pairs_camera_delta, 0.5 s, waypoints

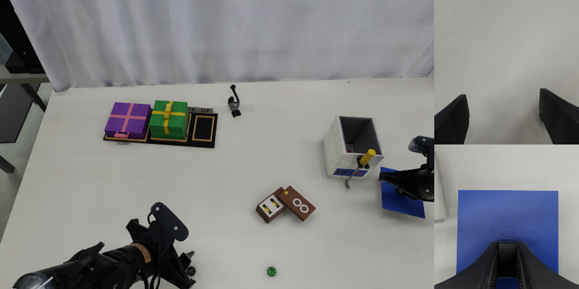R 431 99 646, 11 24 96, 96 23 -17, 14. L -80 206 578, 35 13 93, 73 58 -36, 55. Camera 655, 0 -56 -83

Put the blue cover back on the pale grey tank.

R: position x=-6 y=-135 z=-36 rotation rx=+6.8 ry=-12.2 rz=-18.5 grip=-14 | L: position x=+108 y=-29 z=+32 rotation rx=+12.3 ry=+14.1 rz=-4.3 grip=+1
